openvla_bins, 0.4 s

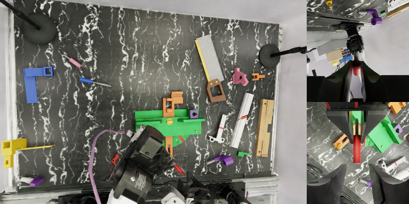R 96 243 550, -36 -59 72, 64 -72 -26, 39. L 61 202 584, 51 15 84, 64 -73 -26, 12. Camera 723, 18 6 -98

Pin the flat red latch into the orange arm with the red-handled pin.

124 123 134 128 128 128 110 128 128 128 128 128 128 0
